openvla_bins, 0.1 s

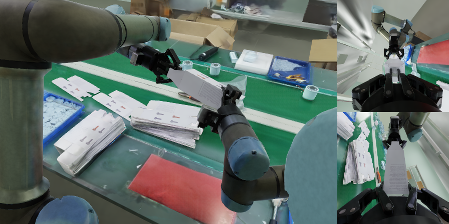R 160 -41 744, 0 -47 88, 34 -83 -44, 68. L 47 -119 801, 78 51 -36, -34 83 43, 18. Camera 729, 0 -77 -64

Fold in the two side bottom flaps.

128 128 128 128 128 128 80 119 122 132 128 128 128 34
